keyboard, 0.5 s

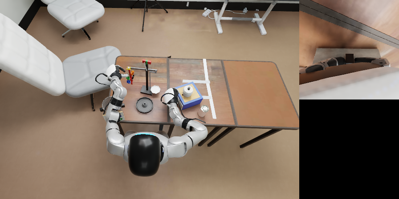R 189 1021 570, 47 84 26, -42 -4 91, 16, tips -19 121 166, -20 147 171, -20 111 95, -39 113 88, -57 125 83. L -156 865 684, 62 66 43, -57 0 82, 23, tips 5 117 169, 5 152 171, 13 112 98, 34 115 95, 53 125 92. Camera 1067, 0 87 49, 100 0 0

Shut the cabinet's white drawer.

R> a8 s4 z16 thumb 0 -4 2 index 0 3 2 L> d20 f6 w14 i1 l1 z2
